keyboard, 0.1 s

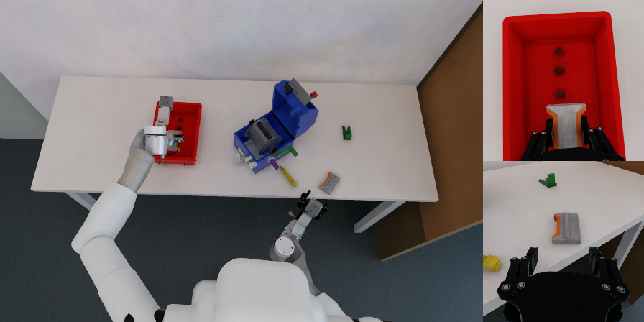R 277 1228 389, 56 34 76, 80 0 -60, 63. L -232 1165 598, 3 88 48, 100 -1 -5, 34. Camera 1267, 1 92 40, 100 -1 0

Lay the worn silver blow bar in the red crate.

R> d1 f1 s1 L> x34
